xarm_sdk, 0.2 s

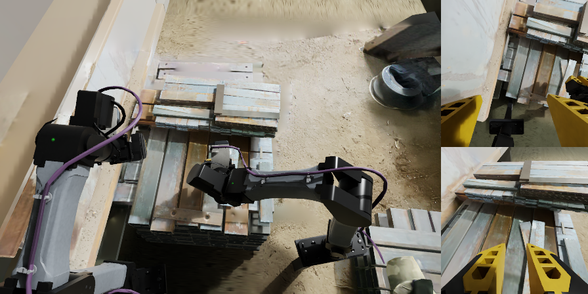R 299 2 114, 83 -2 -56, -6 -100 -5, 28. L 278 254 294, 45 1 -89, 1 -100 -1, 93. Camera -96 56 889, 50 -8 -86, -17 -99 0
right.set_servo_cartesian([299.3, 1.6, 114.0, -174.5, -55.6, -7.9])
right.set_gripper_position(257)
left.set_servo_cartesian([278.0, 254.3, 294.2, -179.3, -27.0, 0.1])
left.set_gripper_position(850)

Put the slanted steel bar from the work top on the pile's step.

right.set_servo_cartesian([282.8, -38.6, 68.3, -181.8, -57.8, -17.5])
right.set_gripper_position(247)
left.set_servo_cartesian([278.0, 254.3, 294.4, -179.3, -27.0, 0.1])
